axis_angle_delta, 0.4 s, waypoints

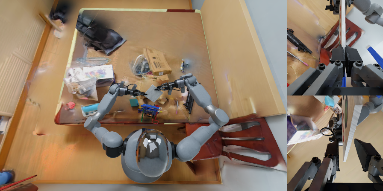R 475 -41 455, -21 93 -29, -74 5 68, 28. L 436 37 405, -7 -100 0, -74 5 67, 5. Camera 68 44 1454, 32 2 -95, 8 -100 1

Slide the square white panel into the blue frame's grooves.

right position: 0.0 0.0 0.0; rotation: 0.98 -0.19 -0.08 0.5; gripper: 0.0
left position: 0.0 0.0 0.0; rotation: 0.27 -0.78 -0.56 0.2; gripper: 0.0
